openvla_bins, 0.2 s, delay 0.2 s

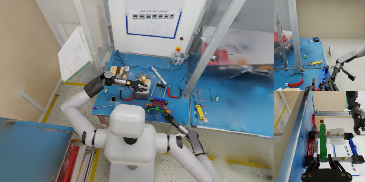R 215 186 1184, -72 -60 36, 2 -53 -85, 23. L 58 -25 1058, 97 24 8, -16 82 -56, 30. Camera 1173, 1 -52 -85

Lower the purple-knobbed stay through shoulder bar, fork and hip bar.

128 128 128 128 128 128 0 97 122 147 124 125 110 108
